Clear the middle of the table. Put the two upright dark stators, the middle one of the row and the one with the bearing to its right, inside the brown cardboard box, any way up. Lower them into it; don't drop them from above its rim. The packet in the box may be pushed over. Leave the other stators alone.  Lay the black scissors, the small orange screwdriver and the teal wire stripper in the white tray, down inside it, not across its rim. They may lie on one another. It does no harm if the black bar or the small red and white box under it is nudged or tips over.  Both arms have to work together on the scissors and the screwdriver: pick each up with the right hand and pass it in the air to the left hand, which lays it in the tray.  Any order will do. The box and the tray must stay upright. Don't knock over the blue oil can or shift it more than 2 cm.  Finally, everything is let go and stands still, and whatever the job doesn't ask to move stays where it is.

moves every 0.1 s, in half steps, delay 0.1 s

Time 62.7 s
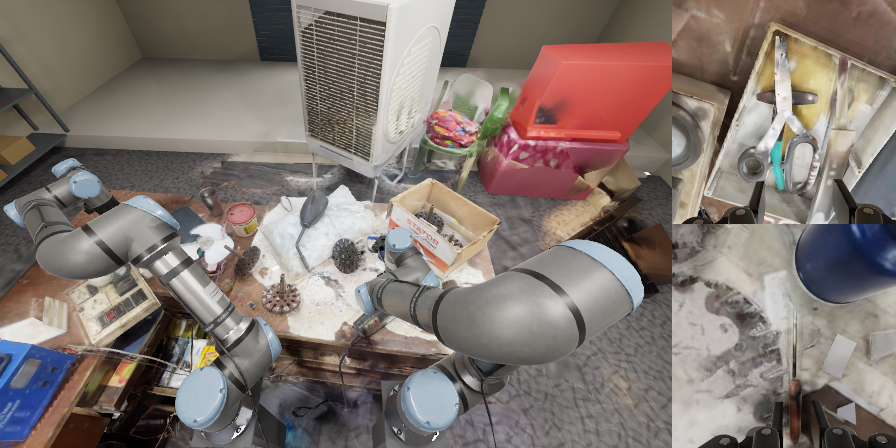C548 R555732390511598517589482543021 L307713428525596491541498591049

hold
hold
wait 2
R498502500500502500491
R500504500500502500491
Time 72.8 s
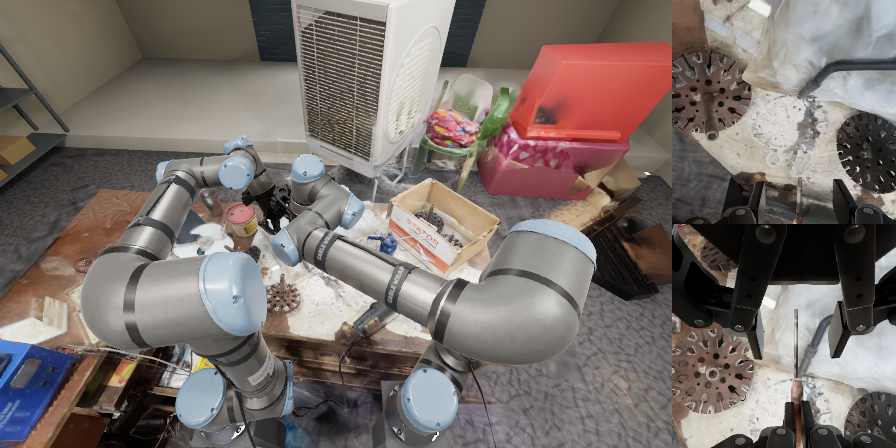C548 R474676393484598511558500582007 L465678400538589473558500581049

L500500500500500500460
L500500500500500500460
hold
L500500500500500500462
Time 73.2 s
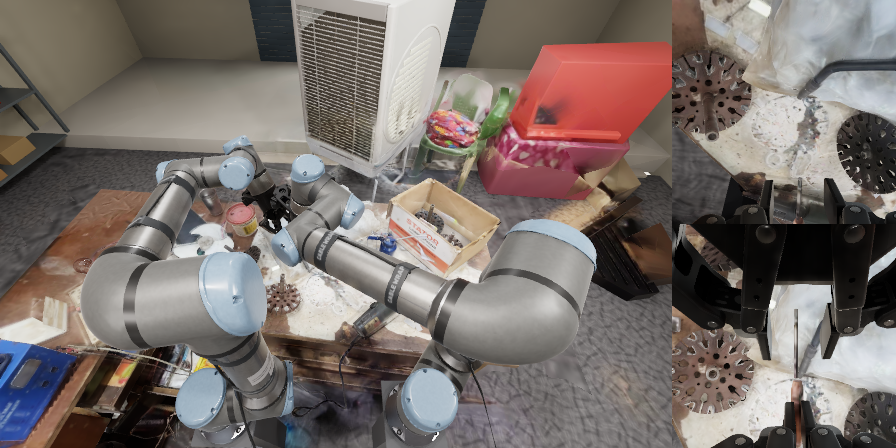C548 R474676393484598511558500582007 L465678400538589473558500581023

L500500500500500500477
L500500500500500500490
L500500500500500500490
hold
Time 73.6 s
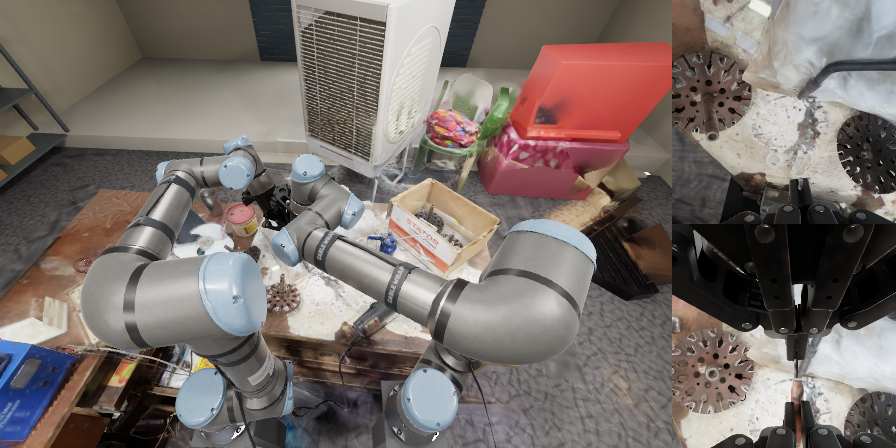C548 R474676393484598511558500582007 L465678400538589473558500581002

hold
hold
R500500500500500500516
R500500500500500500516
R502480498500500500516
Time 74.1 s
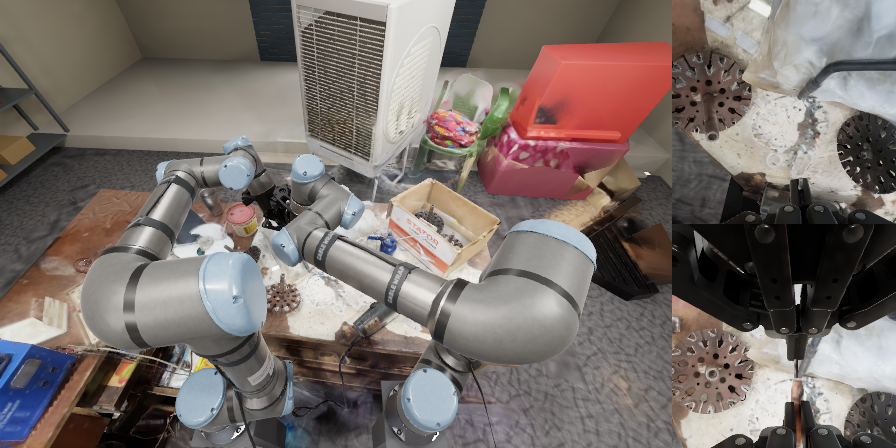C548 R474676393484598511558500582007 L465678400538589473558500581002

R507460495500500500516
R525426487500500500510
R546396479
R566380472
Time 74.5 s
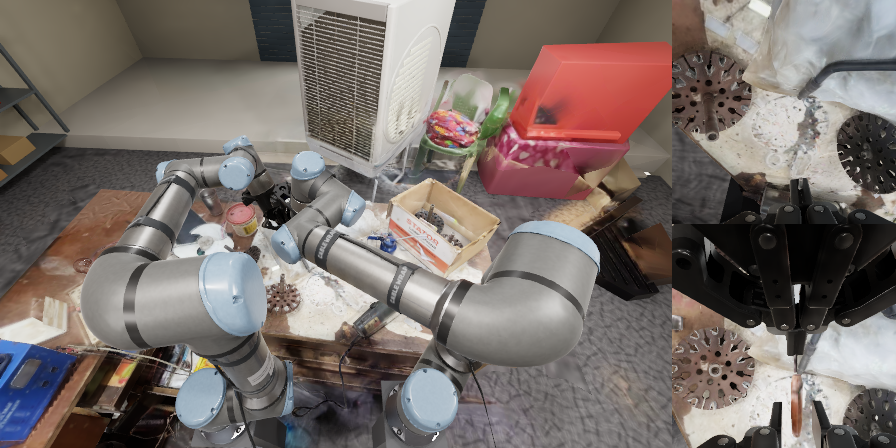C548 R476671392485598510558500582023 L465678400538589473558500581002

R582372465
R566400472
R547430480
R527458488
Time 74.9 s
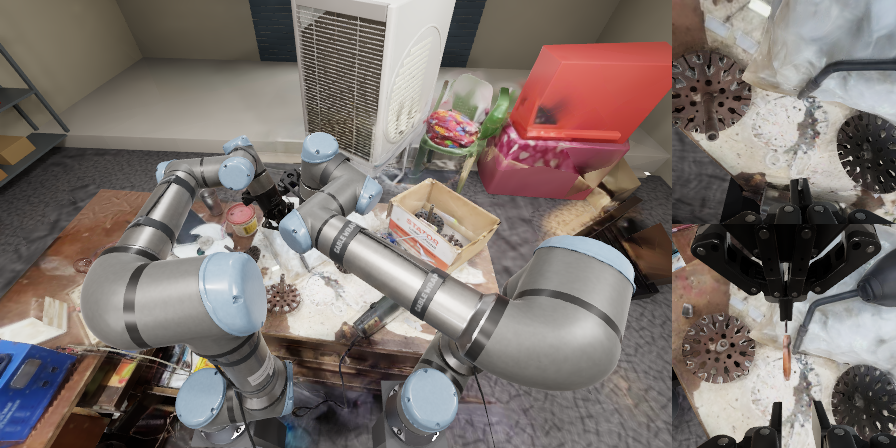C548 R484658389485598510558500582023 L465678400538589473558500581002

R514478493
R507488497
R502492498
R502494500
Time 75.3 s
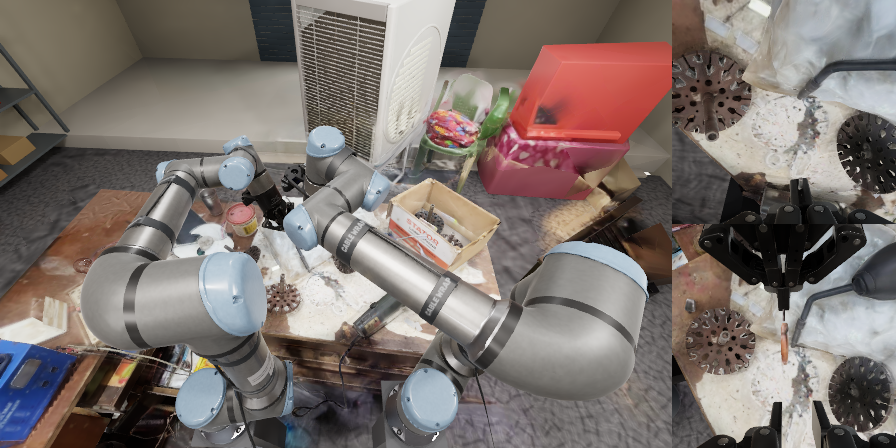C548 R486656388485598510558500582023 L465678400538589473558500581002

R500496500
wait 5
L487500512
L451504545502500502497
L394510589503500503497
L318522638505498505497
L336522621505498505497
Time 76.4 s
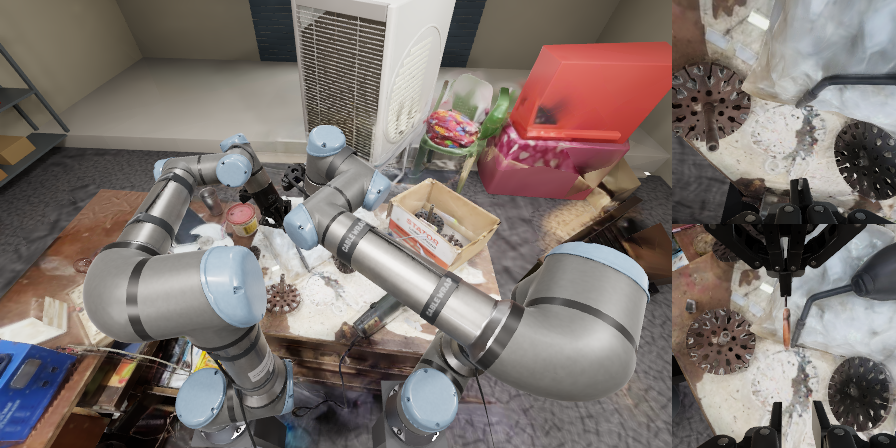C548 R486655388484598511558500582023 L458678407537589474558499581002

L271534646507498506497
L320530610505498505497
L246546628505500505497
L299538595
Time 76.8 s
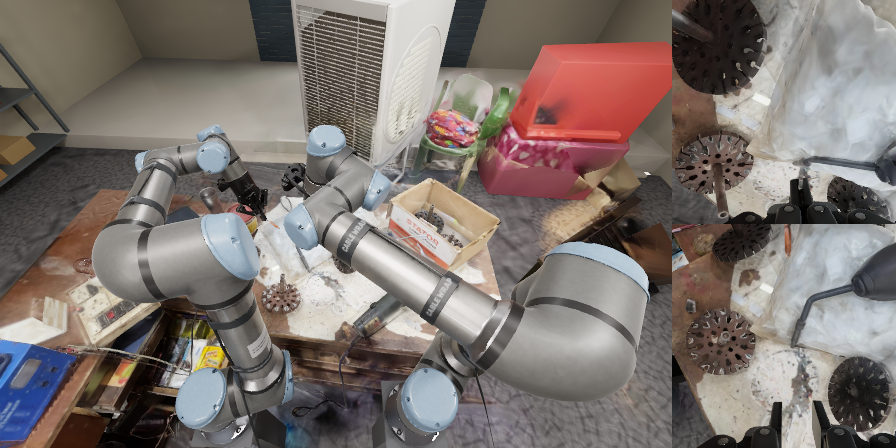C548 R486655388484598511558500582023 L434682423535591477557498582002

L214560607505500505497
L274550577
L188574576503500507497
L255560552
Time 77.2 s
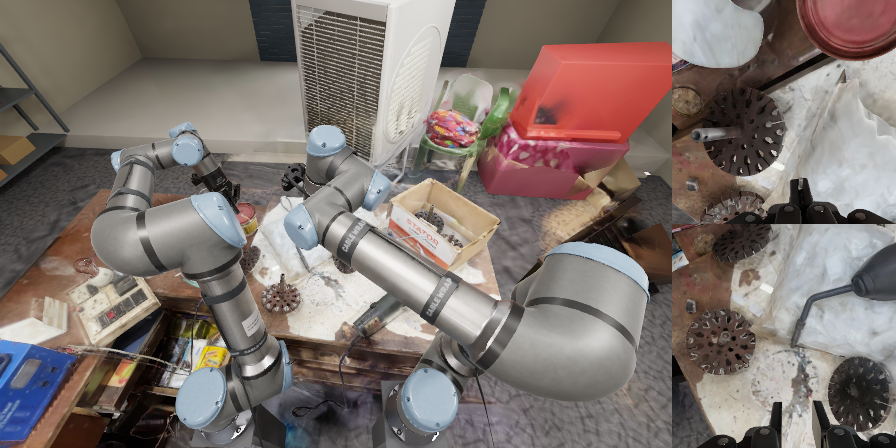C548 R486655388484598511558500582023 L404687435534592479558498582002

L175586541501500506497
L247570524
L180596503
L253576495
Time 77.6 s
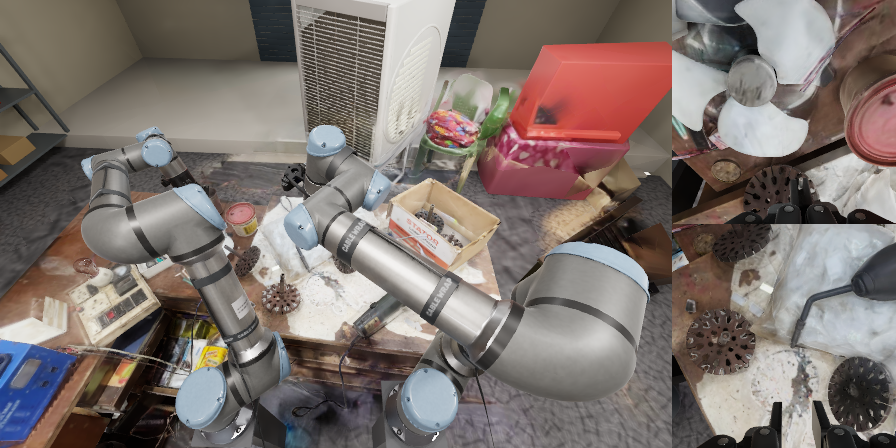C548 R486655388484598511558500582023 L370696440531593479558499582002

L202598469501500504497
L274578468
L237594446
L303574454
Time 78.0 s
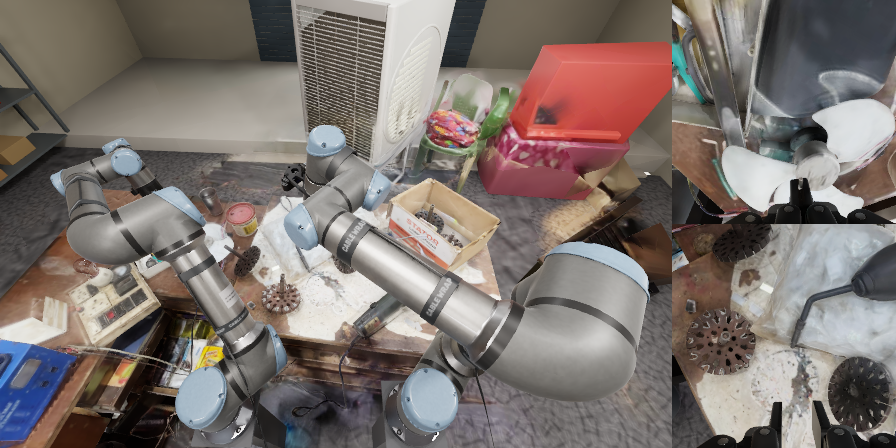C548 R486655388484598511558500582023 L338706437530593480558499582002

L283584435
L293584427
L325574430498500502497
L372554447
